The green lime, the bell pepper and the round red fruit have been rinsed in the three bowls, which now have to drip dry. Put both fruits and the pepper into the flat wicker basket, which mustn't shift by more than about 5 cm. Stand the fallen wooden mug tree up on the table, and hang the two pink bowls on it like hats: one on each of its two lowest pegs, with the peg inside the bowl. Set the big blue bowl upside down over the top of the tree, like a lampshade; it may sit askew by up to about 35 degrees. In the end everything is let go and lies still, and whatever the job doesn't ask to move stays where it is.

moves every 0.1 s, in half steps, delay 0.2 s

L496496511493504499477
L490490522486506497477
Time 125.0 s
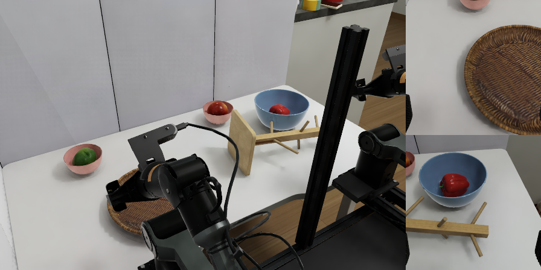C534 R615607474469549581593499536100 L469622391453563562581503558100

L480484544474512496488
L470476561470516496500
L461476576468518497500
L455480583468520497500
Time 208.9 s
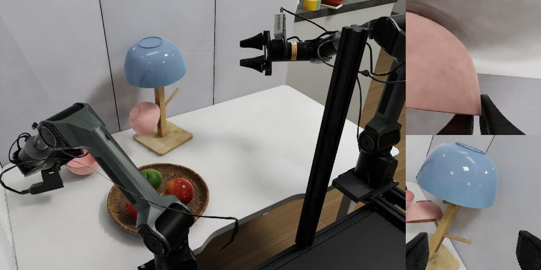C534 R534596510401506510506457590069 L398666475502557582402518490004

L539420494499514503497
L588412486495530504497
L633414484492544506497
L673432486490554507497
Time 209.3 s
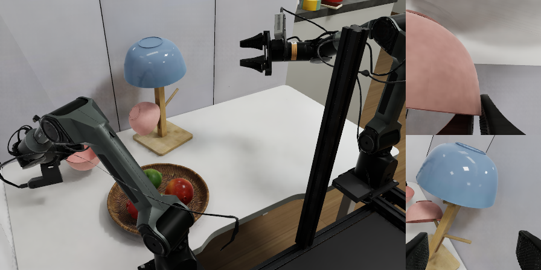C534 R534596510401506510506457590069 L402657473504559581401515495004

L691446489491560508497
L694460494492560508497
L692468499495560509497
L688474501498560512497
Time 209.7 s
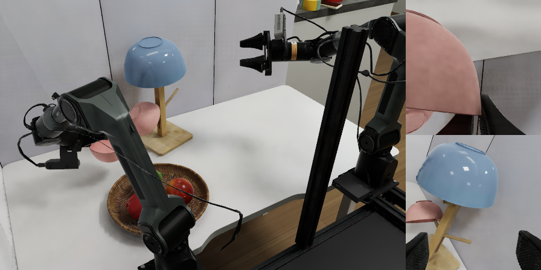C534 R534596510401506510506457590069 L431648472525564573403511524004

L687478504499560513497
L687484504503562516497
L685490504505562517497
L680496507510562524497
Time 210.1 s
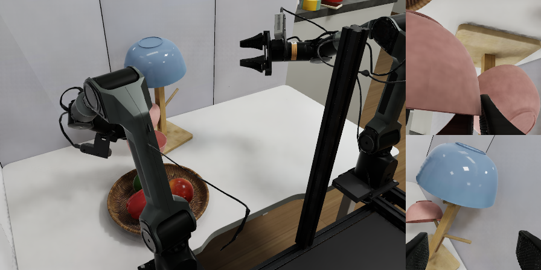C534 R534596510401506510506457590069 L462644474543568560416505554004

L674502509514562527497
L668506516523562533497
L665510522528564538497
L651514532536564543497
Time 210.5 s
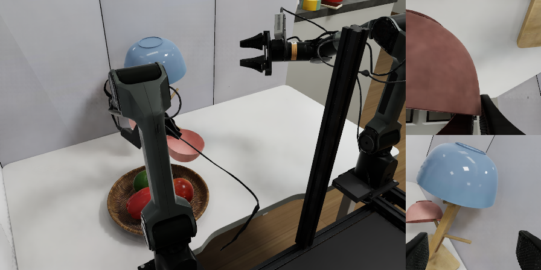C534 R534596510401506510506457590069 L493645476553571547442491581004

L638516542542564547497
L613520558548560551497
L595520568551556552497
L573516577556550554497
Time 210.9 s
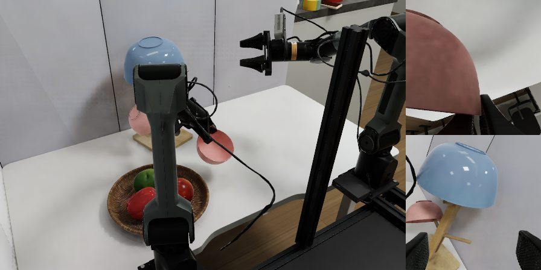C534 R534596510401506510506457590069 L521648483552574542486459590004

L558512584559546555497
L542506591560544557497
L531502596561542559497
L518494601561538561497
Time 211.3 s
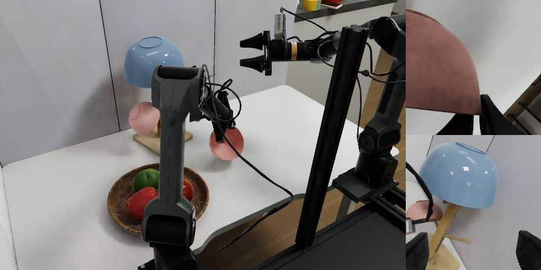C534 R534596510401506510506457590069 L531651494544574551520437575004

L508490603564536562497
L496482602564532566497
L489478601563530569497
L482470599561526569497
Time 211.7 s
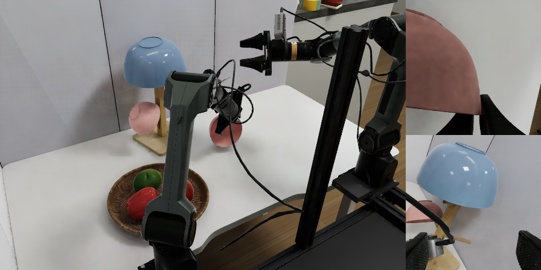C534 R534596510401506510506457590069 L534652510533567566556430544004

L475466598562524571497
L466464593561518574497
L460460589560514577497
L452460580555508576497
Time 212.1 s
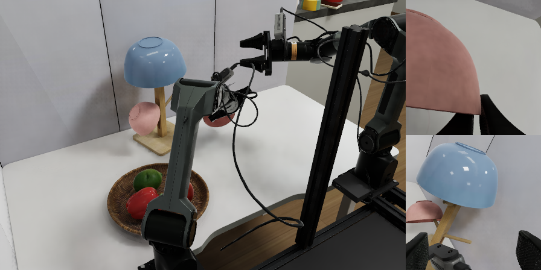C534 R534596510401506510506457590069 L530649527519552583587452510004

L446460572552504573497
L439466561545498568497
L432470554541494565497
L423474543536488563497
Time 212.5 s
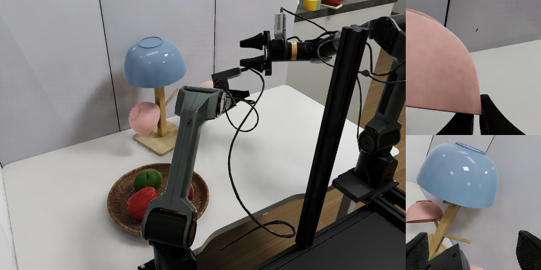C534 R534596510401506510506457590069 L525646537508537593598483498004

L413478536535484559497
L412484528529482551497
L414486522524482546497
L417488514520482537497
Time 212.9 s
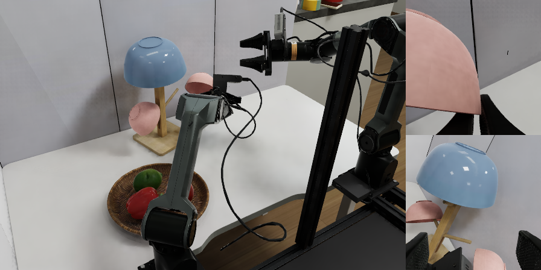C534 R534596510401506510506457590069 L513646542494522597599515503004

L420490511517482534497
L426496500514484527497
L432502490512486523497
L448512475510492513497
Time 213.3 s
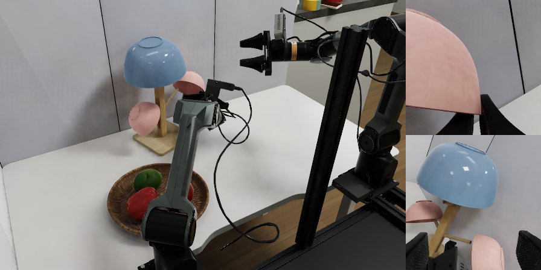C534 R534596510401506510506457590069 L502648543483513598594532512004

L459524461506496508497
L472522462
L478506470507500501497
L484480487511500500497
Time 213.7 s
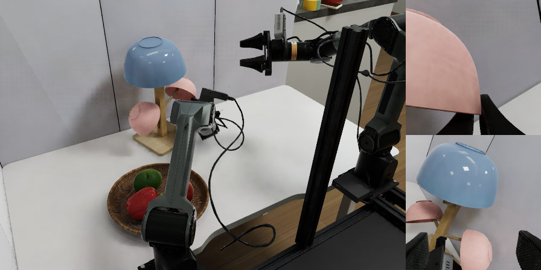C534 R534596510401506510506457590069 L495656537479512597591538515004

L489464500511500500497
L489462505511498500497
L489464505509498500497
L491468504509498500497
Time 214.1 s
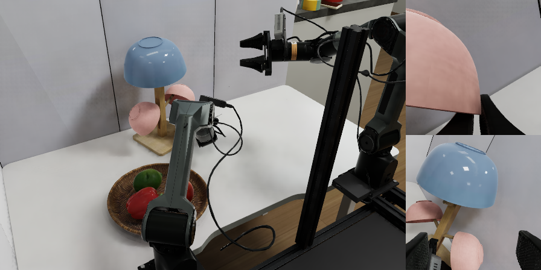C534 R534596510401506510506457590069 L495657536480511597592537515004

L491468504509498500497
L491472504507498501497
L493482503
L496492502
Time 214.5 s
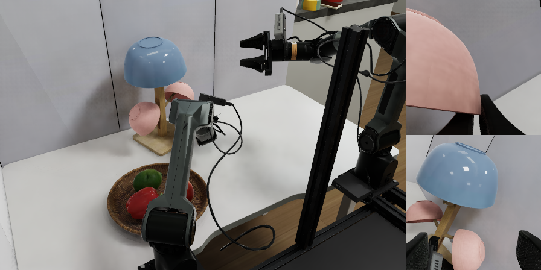C534 R534596510401506510506457590069 L494654536479509597591537516004

hold
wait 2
L498506496503502501497
L497510493503504503497
L493522484505506502497
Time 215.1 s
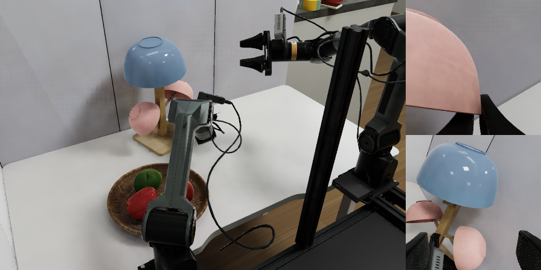C534 R534596510401506510506457590069 L494653536479507598591537517004

L490538476503508503497
L490542476501506502497
L493544479
L495542485
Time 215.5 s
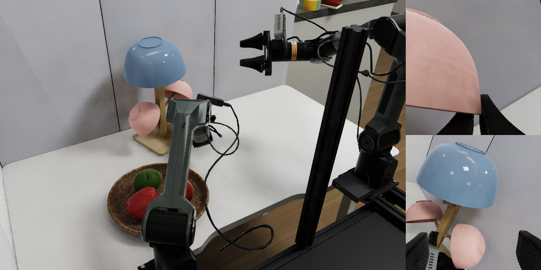C534 R534596510401506510506457590069 L492653534483502598591538516004

L497536488
L499532492
L501528493
L501528493
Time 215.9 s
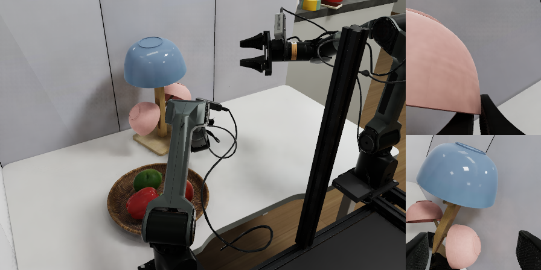C534 R534596510401506510506457590069 L492654533483501599591538515004

L499528494
L499528492496500500514
L499524494496500500507
L500516496
L501510497
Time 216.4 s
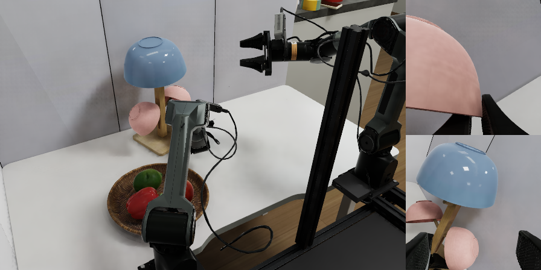C534 R534596510401506510506457590069 L491657532483502599591538515013

L500506500
L500504500
hold
L500502500499500498508
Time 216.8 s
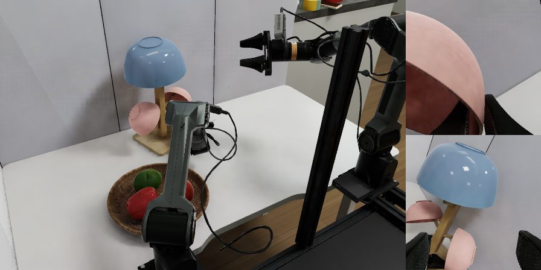C534 R534596510401506510506457590069 L491657532483503599591538515011

L500502500499500498508
hold
hold
hold
